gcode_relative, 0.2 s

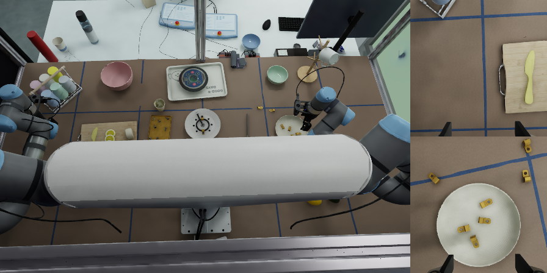R 429 -570 128, 0 0 -100, 98 -22 0, 88. L 390 809 215, -13 2 -99, -4 -100 -2, 88. Camera -165 23 1438, 37 -2 -93, -4 -100 1

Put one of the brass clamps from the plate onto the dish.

T1 G91 G1 X-9.1 Y-9.8 Z-29.3 A0.2 B-0.1 C7.8 S87.7
